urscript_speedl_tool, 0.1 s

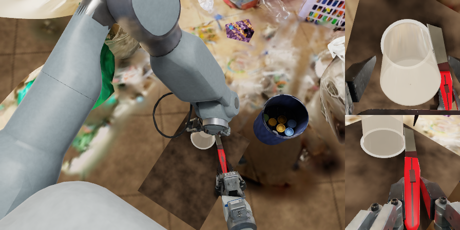R 164 1028 154, -9 56 82, 97 -14 20, 21. L 108 998 241, 1 100 0, 99 -1 -12, 89. Camera 1187, 0 96 29, 100 0 0

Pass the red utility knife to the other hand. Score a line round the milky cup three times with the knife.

speedl(in_tool([0.000, 0.000, 0.000, 0.00, 0.00, 0.00]), a=5) # right
rq_move(255) # right
speedl(in_tool([0.000, -0.005, 0.003, -0.01, -0.03, -0.26]), a=5) # left
rq_move(28) # left
